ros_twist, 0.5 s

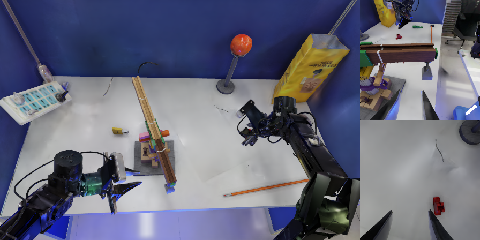R 430 -315 115, 45 30 -84, 67 -74 9, 44. L 233 61 190, 23 -91 -34, -97 -24 0, 23. Camera -2 9 853, 54 -10 -84, -6 -99 8

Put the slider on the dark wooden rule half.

right_twist: {linear: {x: 0.054, y: -0.145, z: -0.098}, angular: {x: 0.06, y: 0.14, z: 0.05}}
right_gripper: {position: 0.045}
left_twist: {linear: {x: 0.001, y: 0.000, z: 0.001}, angular: {x: 0.00, y: 0.00, z: 0.00}}
left_gripper: {position: 0.024}
